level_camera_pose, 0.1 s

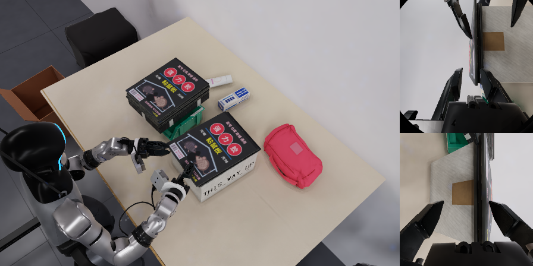R -41 1030 516, 30 40 87, 41 -87 27, 82. L -107 992 587, 100 1 -5, -1 100 1, 32. Camera 1151, 0 84 55, 100 0 0
R490757379530540587541413527082 L473748397600501495499600501032

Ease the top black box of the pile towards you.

R483758374530542586542414528082
